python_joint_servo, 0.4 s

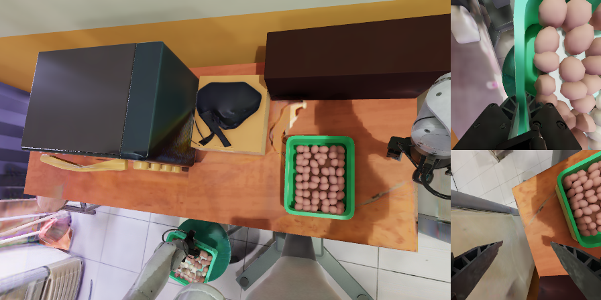R joints -117 67 103 -102 37 -42 69, 337 -271 217, -22 -21 -95, 36 89 -28, 81. L joints -26 29 91 -87 47 -10 -22, -2 477 -234, 0 0 -100, -95 32 0, 4. Camera 290 -6 855, 13 30 -95, 3 -95 -30
right.servo_j([-2.048, 1.173, 1.797, -1.782, 0.648, -0.732, 1.198])
right.gripper.move(0.081)
left.servo_j([-0.453, 0.502, 1.585, -1.525, 0.812, -0.169, -0.386])
left.gripper.move(0.004)

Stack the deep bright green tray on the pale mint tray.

right.gripper.move(0.083)
left.servo_j([0.212, 0.536, 0.908, -1.869, 0.829, -0.263, -0.448])
left.gripper.move(0.000)
